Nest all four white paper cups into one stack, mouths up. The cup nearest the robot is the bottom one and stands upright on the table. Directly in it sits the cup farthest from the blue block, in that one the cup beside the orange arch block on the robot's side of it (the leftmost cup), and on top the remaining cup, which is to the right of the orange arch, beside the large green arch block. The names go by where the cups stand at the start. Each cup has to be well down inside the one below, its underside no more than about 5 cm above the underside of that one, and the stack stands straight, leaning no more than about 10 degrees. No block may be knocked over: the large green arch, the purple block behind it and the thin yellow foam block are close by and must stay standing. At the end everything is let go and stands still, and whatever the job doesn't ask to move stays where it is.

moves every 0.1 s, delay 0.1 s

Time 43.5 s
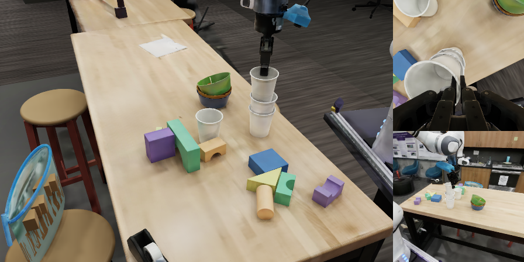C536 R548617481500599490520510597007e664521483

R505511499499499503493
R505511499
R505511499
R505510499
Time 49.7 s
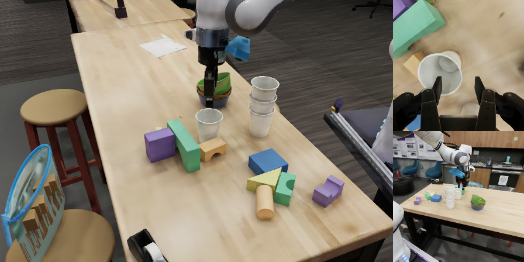C536 R509636471499599488512512598051e622529473

R501498499
R501498500
R501498500
R501498500
R501498500
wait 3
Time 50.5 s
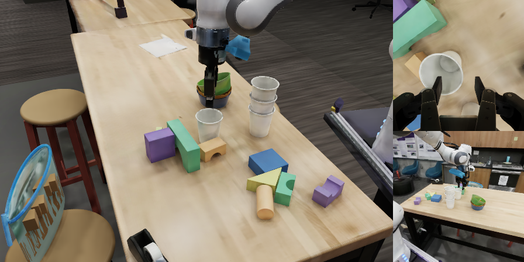C536 R509635470498599488512512598051e623529473

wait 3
R501510502
R501519503
R500526503
R498530503
R496527502
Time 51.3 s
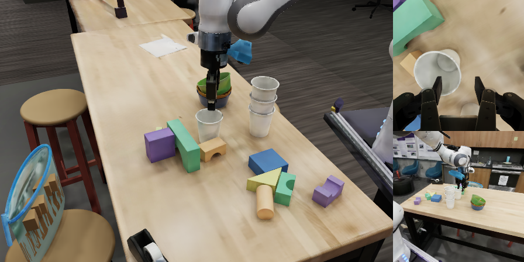C536 R511639471499599488513512598051e622529473

R494522502
R493515501500499501495
R493509500500499501495
R494506500500499501490
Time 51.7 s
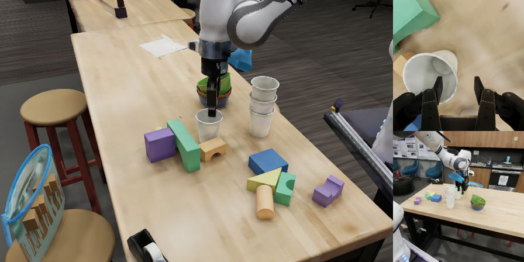C536 R511644471499599488513512598048e621530473

R494505500500499500493
R494506500500500500488
R494506500500500500493
R494505501500499500488
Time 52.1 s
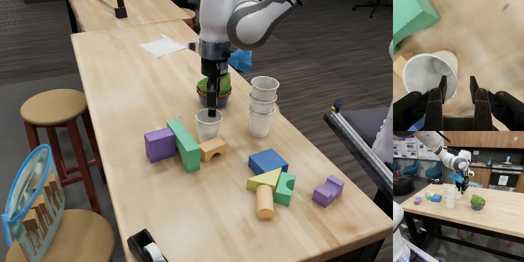C536 R511645471499599488513512598034e620530473

R495504501500499500493
R495502501500500500488
R496500500500500500493
R497499500500500500478
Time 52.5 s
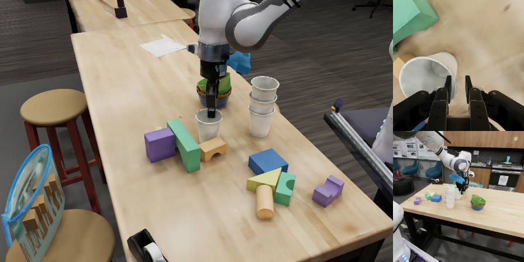C536 R510646472499599488513512598020e619531472

R499499499500500500482
R500499500500500500486
R501499500500500500494
R501499500500500500494
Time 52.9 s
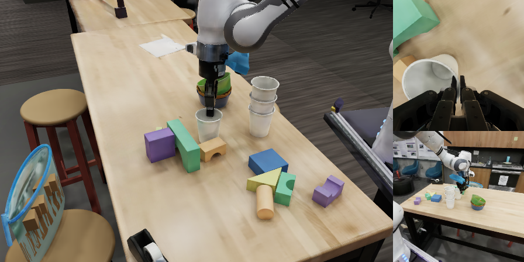C536 R509646471498599488513512598007e619531472

R501499500500500500494
R504493500
R506486500
R506471500
R507457500
R509440501
R510429502
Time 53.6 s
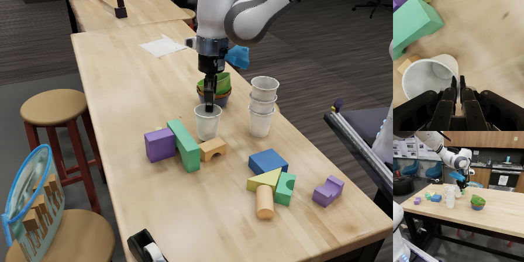C536 R508640470497599487512514598007e621530473

R510423505502501498494
R510422506503502498494
R509424507504502498494
R509426508504502498494
